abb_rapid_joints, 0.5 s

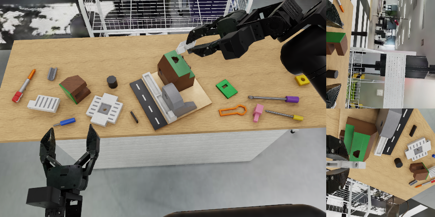R joints -55 -34 44 -84 14 -10 67, 604 -51 290, 34 64 -69, 59 43 68, 14. L joints 46 13 5 -136 16 -4 7, 403 279 234, 100 3 5, 3 -100 7, 95. Camera 136 55 827, 45 -2 -89, -5 -100 0
T_ROB_R: MoveAbsJ [-55.4,-34.1,43.8,-84.1,14.1,-10.0,67.0], vmax, fine, tool0;
T_ROB_R: g_MoveTo 14.0;
T_ROB_L: MoveAbsJ [46.2,13.0,4.9,-135.8,15.6,-4.1,7.4], vmax, fine, tool0;
T_ROB_L: g_MoveTo 94.5;

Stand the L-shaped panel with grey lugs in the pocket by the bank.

T_ROB_R: MoveAbsJ [-70.1,-21.8,59.3,-76.7,34.2,-37.2,67.3], vmax, fine, tool0;
T_ROB_R: g_MoveTo 0.0;
